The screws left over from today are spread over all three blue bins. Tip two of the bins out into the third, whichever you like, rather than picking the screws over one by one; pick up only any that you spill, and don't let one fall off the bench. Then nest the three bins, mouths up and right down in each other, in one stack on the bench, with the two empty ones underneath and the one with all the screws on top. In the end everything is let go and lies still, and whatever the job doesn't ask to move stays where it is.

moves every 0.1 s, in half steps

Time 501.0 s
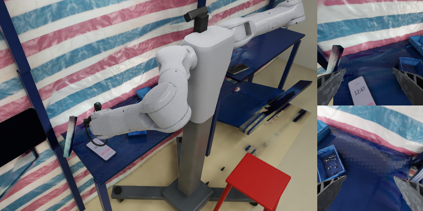C540 R573696598447582522539500592082e650602534 L431697458469559574592498539083e504611378

L506504515496500497500
L515508531493500495500
L533514571489502488490
L546520598483500482490
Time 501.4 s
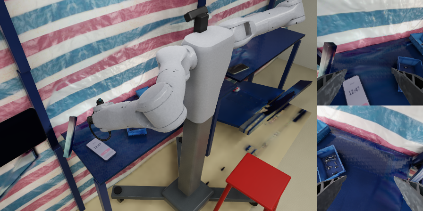C540 R573696598447582522539500592082e650602534 L434700466472567569591496542076e499612379

L557520619480504481487
L560518624480504481493
L561514629483504482489
L561514629484506484493
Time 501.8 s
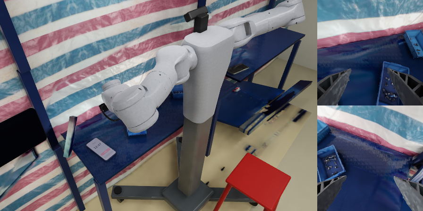C540 R573696598447582522539500592082e650602534 L445705488481580557589489545062e479618386

L560516624484506484490
L558516621482504485493
L556518617480504484489
L554520617480504484492
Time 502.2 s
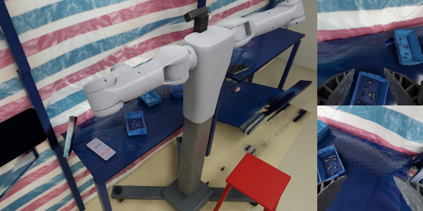C540 R573696598447582522539500592082e650602534 L457709511492589545587484547050e454623410

L549520617481504486488
L548522615480502484492
L547526609477500483488
L544530604476500481492
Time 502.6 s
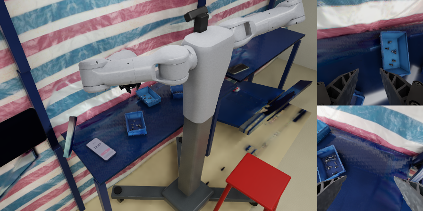C540 R573696598447582522539500592082e650602534 L466715531505596529584480550035e442625442

L538534584473500481495
L529538564473498481500
L517532539482498487500
L506524519486498492500
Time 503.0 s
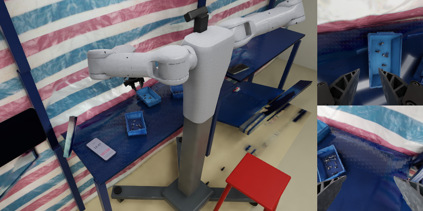C540 R573696598447582522539500592082e650602534 L472721542516598514581479554033e443627463

L503512505493500495500
L499506503
hold
hold
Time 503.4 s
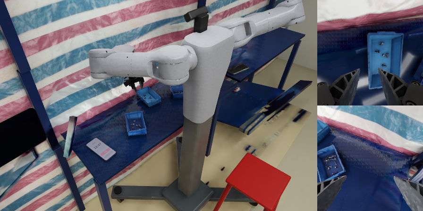C540 R573696598447582522539500592082e650602534 L472722543517598512581479555033e444628465

hold
L503512501
L505520504
L510536506
L512546509
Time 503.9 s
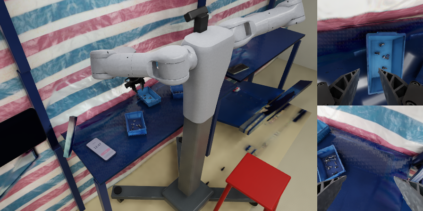C540 R573696598447582522539500592082e650602534 L473726544517598512581479555033e444631467

L513550507
L512548505
L508536502
L504524500
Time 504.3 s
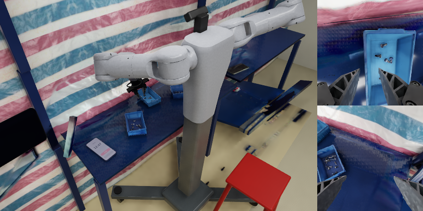C540 R573696598447582522539500592082e650602534 L475734545517598512581479555033e446635470

L501510502500498500468
L500504500500498500468
L500500500500500500481
hold
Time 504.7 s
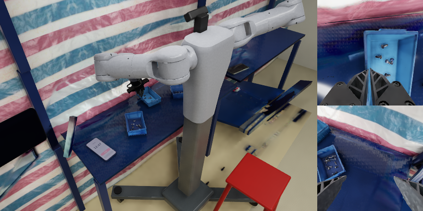C540 R573696598447582522539500592082e650602534 L475735545517598512581479555002e446635470

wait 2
L500486500
L500470500
L502432503503502501499
L502402508504504500499
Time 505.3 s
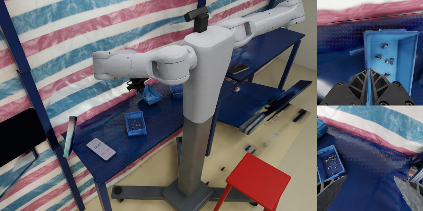C540 R573696598447582522539500592082e650602534 L475727544518598511581479555002e445632469

L531414540522518499499
L558442566536528498499
L584466572536532498499
L589478577534530499499
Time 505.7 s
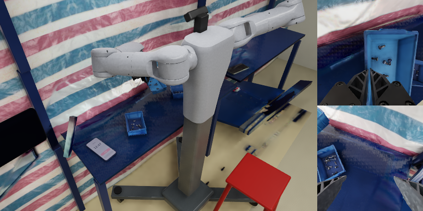C540 R573696598447582522539500592082e650602534 L486717557521593529589470533002e445630470

L595484575532528500499
L593484576533528502499
L595484575534528504499
L593484576534526504499
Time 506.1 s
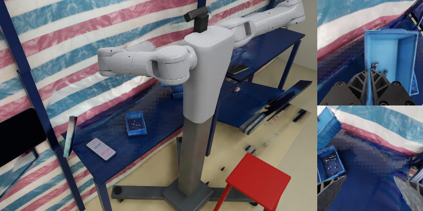C540 R573696598447582522539500592082e650602534 L504714573526585547594467507002e449634479

L581488567532524505499
L572488558531522506499
L545494535521514504499
L523498517513508502499
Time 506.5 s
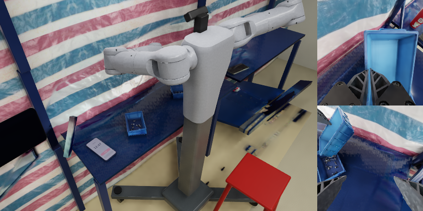C540 R573696598447582522539500592082e650602534 L515711583530576558595471489002e453637485

L506500506505504502499
hold
hold
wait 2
L504498503506504503499
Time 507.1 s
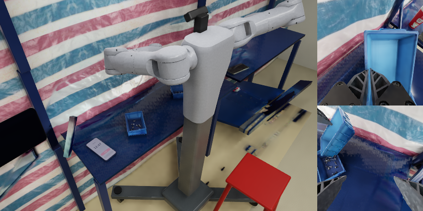C540 R573696598447582522539500592082e650602534 L516711584530575559595472487002e453637485

L506498503514508504499
L514498501527516508499
L515500498537520514499
L521500488541522516499
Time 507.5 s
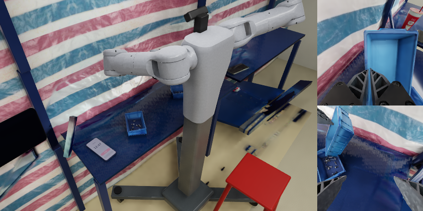C540 R573696598447582522539500592082e650602534 L518710585532562572594486471002e453638483

L523496485544522517499
L525494479545520519499
L525494475544518521499
L525490470541514520499
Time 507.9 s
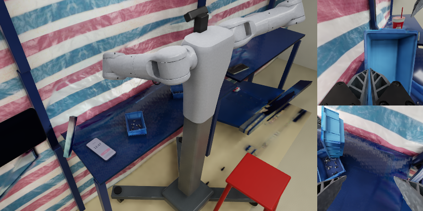C540 R573696598447582522539500592082e650602534 L523707583535541584589513457002e452641480

L524488468539512520499
L523486464539510520499
L522486462539508520499
L523490460539506520499
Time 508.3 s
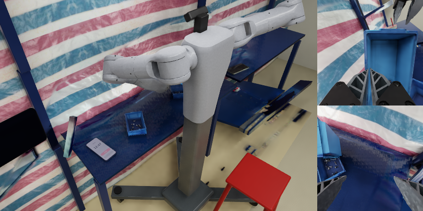C540 R573696598447582522539500592082e650602534 L527703576536519591582540459002e453645478

L523492460539504520499
L526496456539502521499
L526500456539500521499
L526504456537498521499
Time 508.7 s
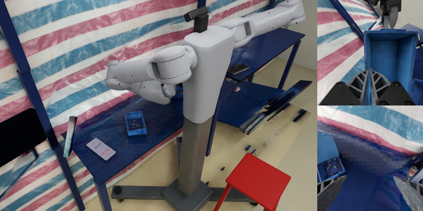C540 R573696598447582522539500592082e650602534 L531701568536497593573563474002e456652478

L525506459537496521499
L519508469527498515499
L513510479517498509499
L505504493507498505499
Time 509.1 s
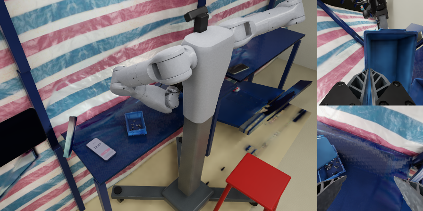C540 R573696598447582522539500592082e650602534 L534701563535484592567573487002e459658477

L503502498
hold
hold
hold
L497492499495500498499
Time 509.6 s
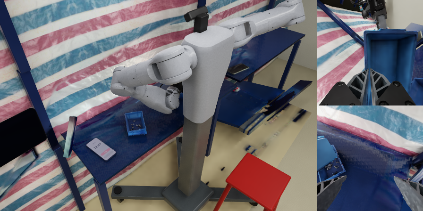C540 R573696598447582522539500592082e650602534 L535702563535485592566574487002e459657477

L496486497488500500499
L484482488471502502499
L474480478455504505499
L462480464447502504499
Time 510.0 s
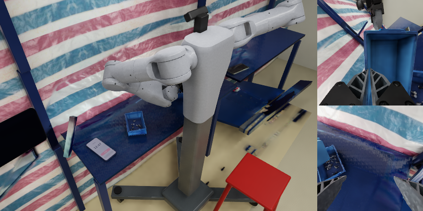C540 R573696598447582522539500592082e650602534 L532701559537511592564569466002e451647473

L457484455446502505499
L454492450444502506499
L451496449442500507499
L451494449444498506499
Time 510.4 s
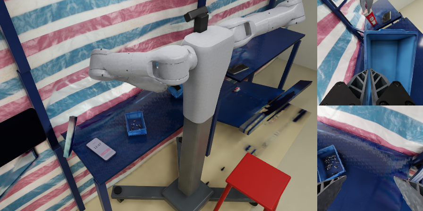C540 R573696598447582522539500592082e650602534 L524703549537547580562552441002e444630464

L452490451445498508499
L450496452446496510499
L451502454446496510499
L452514451444496511499
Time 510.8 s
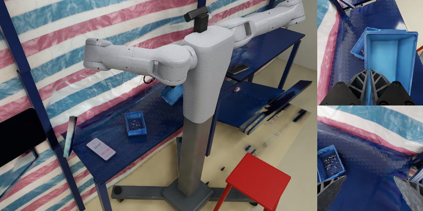C540 R573696598447582522539500592082e650602534 L514706534531582549561522424002e442615460

L450518455445496512499
L451528454445494512499
L452534456446494514499
L458548457444494515499
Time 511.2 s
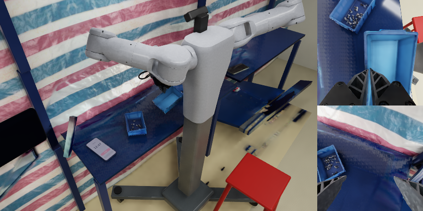C540 R573696598447582522539500592082e650602534 L505713523522597512563495423002e445609469

L460558458443494516499e541482603
L475580472457496513499e547502604
L481594490475498512499
L495580496487498505499
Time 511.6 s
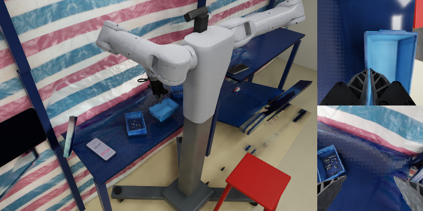C540 R573696598447582522539500592082e650602534 L500728518514598486567480428002e452611486

L503560496e522522540
L500534500e521500529
L495520498
L495508503
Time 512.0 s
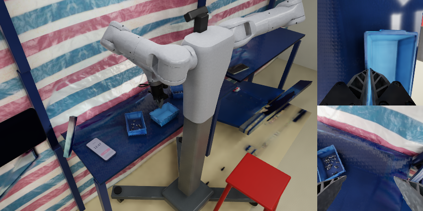C540 R573696598447582522539500592082e650602534 L501734518514598485567479429002e455613491

hold
L500502500500500500521
L500500500500500500521
L500500500500500500515
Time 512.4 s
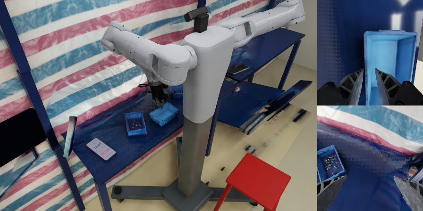C540 R573696598447582522539500592082e650602534 L501734518514598485567479429021e455613491

hold
hold
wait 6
L497484504
L494468506
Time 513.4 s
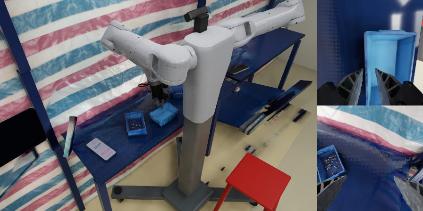C540 R573696598447582522539500592082e650602534 L500733518514598485567479429021e456611490

L477434504500508500500
L464410502500518500500e512404480
L426418498501530502506e514400476
L396438490499538503506
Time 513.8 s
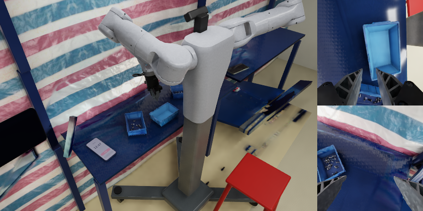C540 R573696598447582522539500592082e650602534 L491719517513597481553477418025e457597487

L377464481497538502507
L369482484498538501500
L387510478498538501500
L407528477496536500500
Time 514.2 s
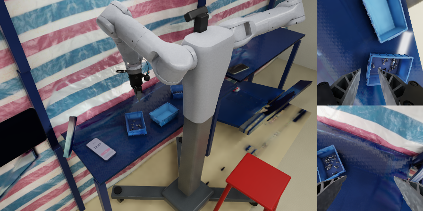C540 R573696598447582522539500592082e650602534 L468717514507597477527476407030e457592483

L449534478495522498500
L478532485497508499500
L496518493
L498506497
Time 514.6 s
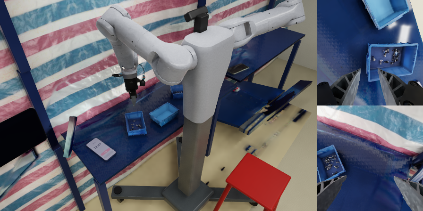C540 R573696598447582522539500592082e650602534 L464722511506597475520474406030e456595485

hold
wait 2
L503516496
L502530492
L505548484498502501500
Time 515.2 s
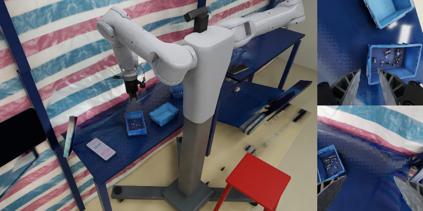C540 R573696598447582522539500592082e650602534 L464726510506597475520475405030e456597485

L505560481
L507550484
L505534488
L500514496500500500470
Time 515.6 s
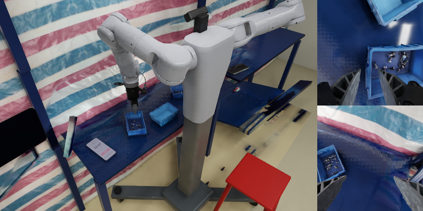C540 R573696598447582522539500592082e650602534 L465734508506597475519474405024e455603488

L501504497500500500470
L498500501501500502483
hold
hold
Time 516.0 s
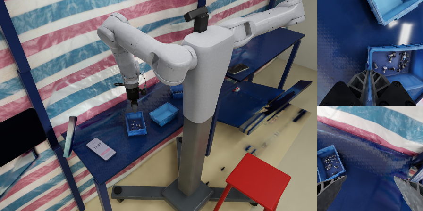C540 R573696598447582522539500592082e650602534 L465734508505597475520474405002e455603487

hold
L500484500
L500468500
L503432505501500497499
L507404508
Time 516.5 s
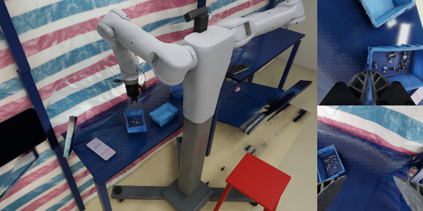C540 R573696598447582522539500592082e650602534 L465726507506596474519474405002e456598485

L533416546510500494499
L561440576516502488499e503476485
L577462588517504486499e502502503
L579474591516502487499
